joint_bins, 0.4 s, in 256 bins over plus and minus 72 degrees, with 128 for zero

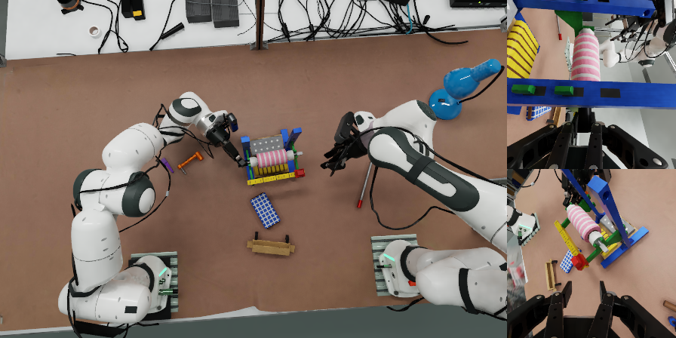R joints 17 -8 11 -137 45 124 -55, 383 -192 252, -19 54 -82, 76 -45 -46, 49. L joints -9 59 -13 -80 -56 70 46, 408 105 172, -80 -60 5, 6 1 100, 23. Camera 237 72 1203, 14 -1 -99, -7 -100 0

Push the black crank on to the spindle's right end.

128 128 128 128 128 128 128 141 128 128 128 128 128 128 128 0
